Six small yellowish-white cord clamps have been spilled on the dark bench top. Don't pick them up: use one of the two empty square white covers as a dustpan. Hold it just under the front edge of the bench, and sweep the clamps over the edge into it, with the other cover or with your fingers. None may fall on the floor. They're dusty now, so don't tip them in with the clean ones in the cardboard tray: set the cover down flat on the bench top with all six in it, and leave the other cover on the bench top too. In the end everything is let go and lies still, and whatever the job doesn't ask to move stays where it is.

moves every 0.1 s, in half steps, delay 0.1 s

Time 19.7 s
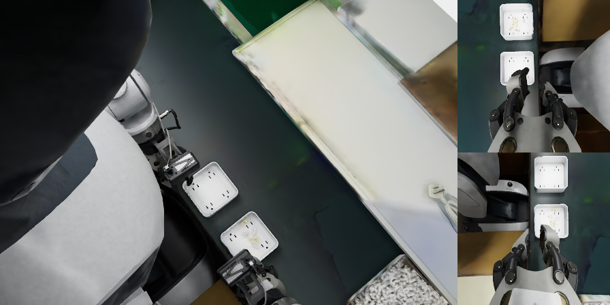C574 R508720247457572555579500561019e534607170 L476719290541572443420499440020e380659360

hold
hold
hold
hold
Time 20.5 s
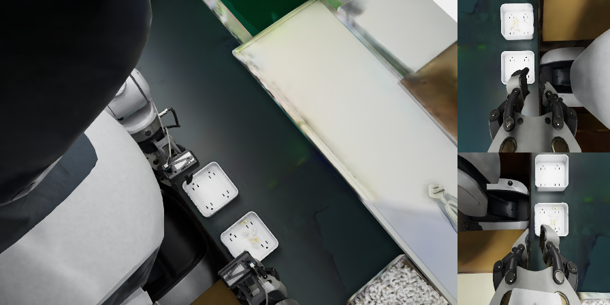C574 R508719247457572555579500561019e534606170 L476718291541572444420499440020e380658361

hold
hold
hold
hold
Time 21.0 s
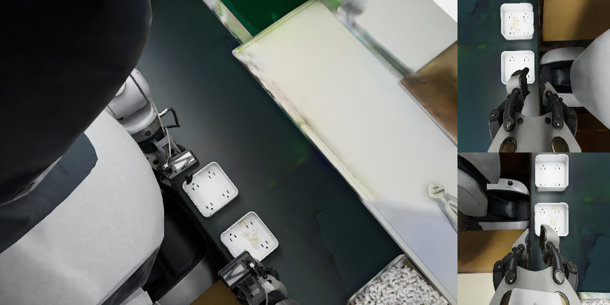C574 R508719247457572555579500561019e534606170 L476718291541572444420499440020e380658361

done
